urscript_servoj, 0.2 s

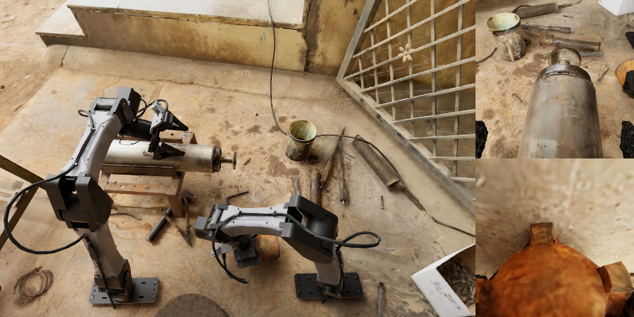R joints 71 110 73 -75 10 -24, 111 -89 45, 4 -42 -91, 99 10 0, 89. L joints -6 110 110 -80 65 79, 364 122 282, -2 -90 -43, -100 3 0, 93. Camera -151 -36 938, 56 -1 -83, -2 -100 -1
servoj([1.2326, 1.9217, 1.2658, -1.3126, 0.1832, -0.4174]) # right
rq_move(13) # right
servoj([-0.0978, 1.9229, 1.9215, -1.3905, 1.1264, 1.3768]) # left
rq_move(2) # left

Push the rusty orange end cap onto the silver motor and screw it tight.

rq_move(33) # right
rq_move(0) # left
